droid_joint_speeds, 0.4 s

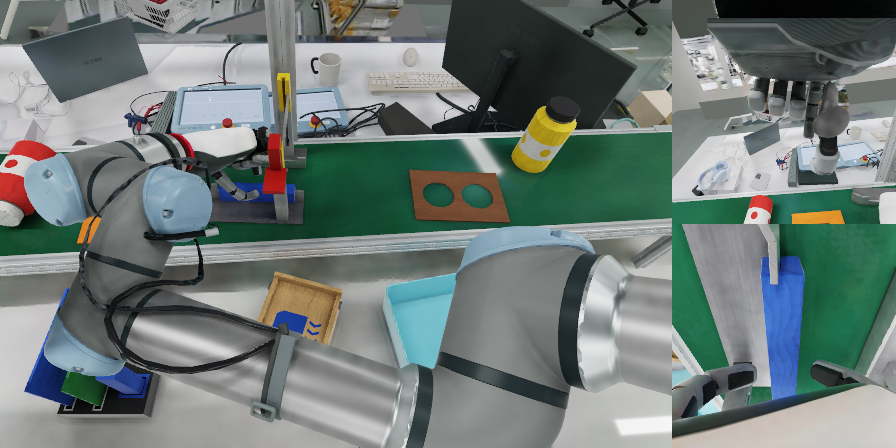R joints 32 0 44 -104 -312 -258, 682 124 233, -2 -38 -93, 100 -5 0, 43, tips -27 89 210, -26 151 213, -33 93 138, -54 91 136, -77 93 132. L joints -80 -138 -126 -74 257 -82, 629 379 602, 1 1 -100, 100 3 1, 41, tips 5 99 201, 7 159 202, 21 107 130, 41 110 127, 63 116 119. Camera 182 11 825, 56 -6 -83, -4 -100 5

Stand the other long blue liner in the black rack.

[-0.02, -0.04, -0.02, 0.06, -0.01, 0.00, 0.54, 0.000, 0.000, 0.000, 0.000, 0.000, 0.000, 0.000, 0.000, 0.000, 0.000, 0.000, 0.000, 0.000, 0.000, 0.000, 0.00, 0.00, 0.00, 0.00, 0.00, 0.00, 0.54, 0.000, 0.000, 0.000, 0.000, 0.000, 0.000, 0.000, 0.000, 0.000, 0.000, 0.000, 0.000, 0.000, 0.000, 0.000]
